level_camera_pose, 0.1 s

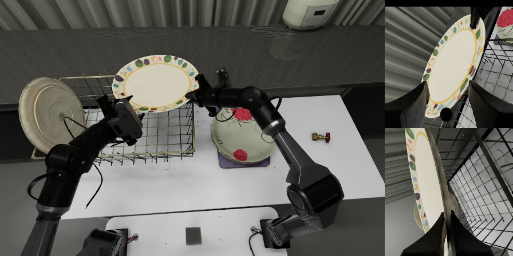R -11 535 405, -76 50 42, 34 85 -39, 2. L -166 474 315, 36 40 85, 41 75 -52, 54. Camera 865, 0 88 47, 100 0 0
R497634351424550542534585461002 L459618329536540585541575448054

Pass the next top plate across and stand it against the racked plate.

R497634352425549543534586461000 L458619329535540585541575448054
